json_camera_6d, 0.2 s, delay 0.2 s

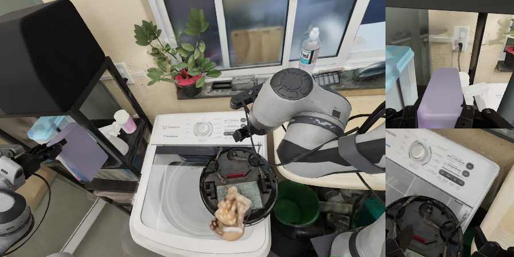R 204 17 700, 7 28 96, 91 -41 5, 88. L -529 52 798, 30 -55 78, 93 -1 -36, 50. Camera 998, -23 -61 -76
{"right": {"position": [0.204, 0.017, 0.700], "rotation": [-0.404, -0.869, 0.286, 0.912, -0.408, 0.048], "gripper": 0.088}, "left": {"position": [-0.529, 0.052, 0.798], "rotation": [-0.204, -0.838, -0.507, 0.932, -0.007, -0.363], "gripper": 0.050}}

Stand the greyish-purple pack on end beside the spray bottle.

{"right": {"position": [0.204, 0.017, 0.700], "rotation": [-0.404, -0.869, 0.286, 0.912, -0.408, 0.048], "gripper": 0.088}, "left": {"position": [-0.539, -0.009, 0.855], "rotation": [-0.208, -0.846, -0.491, 0.947, -0.050, -0.316], "gripper": 0.009}}
